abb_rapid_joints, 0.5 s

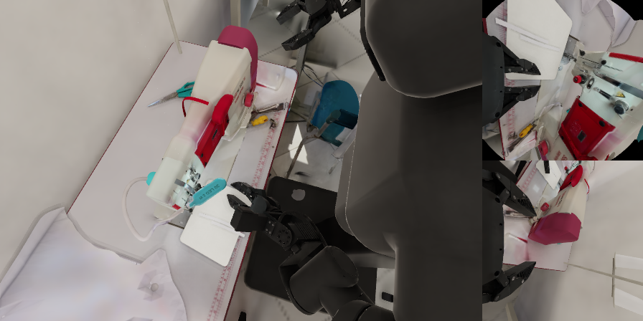R joints 51 -14 -59 -138 -24 38 57, 260 -438 203, 74 32 -59, 38 -93 -3, 108. L joints 42 22 -31 -128 33 13 23, 239 17 40, 74 -36 -58, -6 -88 47, 30. Camera 161 183 703, 12 -37 -92, -95 -32 0
T_ROB_R: MoveAbsJ [51.0,-14.0,-59.1,-138.5,-24.0,37.7,56.9], vmax, fine, tool0;
T_ROB_R: g_MoveTo 108.0;
T_ROB_L: MoveAbsJ [42.3,22.1,-31.0,-128.4,32.7,12.9,23.2], vmax, fine, tool0;
T_ROB_L: g_MoveTo 29.6;

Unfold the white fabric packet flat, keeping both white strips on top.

T_ROB_L: MoveAbsJ [46.0,26.0,-28.1,-134.0,35.1,13.5,23.7], vmax, fine, tool0;
